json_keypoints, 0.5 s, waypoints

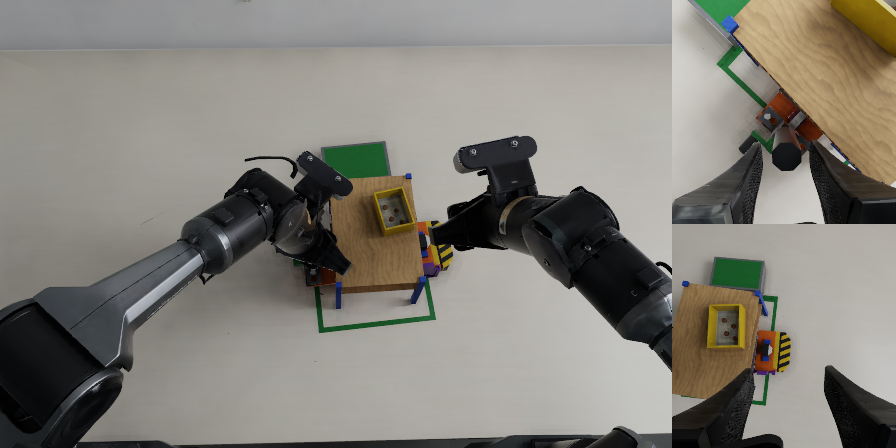R 297 -184 206, 48 9 -87, 21 -98 1, 59. L 305 34 106, 20 -15 -97, -63 -77 -1, 40. Camera 3 3 850, 41 -1 -91, -2 -100 0
{"right": {"points": [239.5, -194.8, 310.5, 289.0, -144.9, 205.5, 305.9, -222.2, 206.6]}, "left": {"points": [281.2, 52.4, 222.0, 286.6, 10.9, 105.7, 324.3, 57.1, 106.2]}}

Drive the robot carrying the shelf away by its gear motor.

{"right": {"points": [239.6, -194.9, 310.6, 289.0, -144.9, 205.5, 306.0, -222.6, 206.7]}, "left": {"points": [281.8, 52.4, 215.5, 300.9, 25.5, 99.7, 313.4, 41.1, 99.9]}}
